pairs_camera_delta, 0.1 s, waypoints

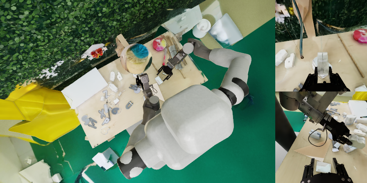R 163 -101 1273, -59 67 46, -70 -70 12, 51. L 17 -108 1303, -29 -71 64, 94 -33 6, 27. Camera 1341, 0 -18 -98

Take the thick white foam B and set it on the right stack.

R: position x=+0 y=-1 z=+0 grip=-1 | L: position x=+0 y=+1 z=+0 rotation rx=+0.0 ry=+0.1 rz=-0.3 grip=+13
